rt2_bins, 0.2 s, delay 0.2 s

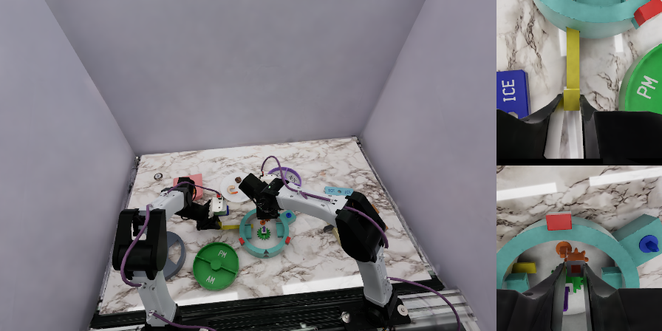R 344 -23 67, 45 -9 -89, -9 -99 5, 19. L 333 162 48, -4 -77 -64, -100 5 0, 15. Camera -100 73 882, 65 -4 -76, -9 -100 -2

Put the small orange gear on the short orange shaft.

0 128 128 128 128 128 127 240 128 128 128 128 128 128 251
